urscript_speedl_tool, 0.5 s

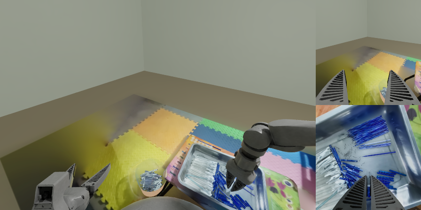R 353 638 329, 0 100 0, 59 0 -81, 8. L -247 445 300, -3 35 93, 100 1 3, 119. Base. Camera 677, 0 50 87, 100 -1 0

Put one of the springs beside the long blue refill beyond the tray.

speedl(in_tool([0.000, 0.005, 0.015, 0.00, -0.01, 0.02]), a=5) # right
rq_move(236) # right
speedl(in_tool([0.000, 0.000, 0.000, 0.00, 0.00, 0.00]), a=5) # left
rq_move(2) # left
set_base([0.000, 0.000, 0.000])
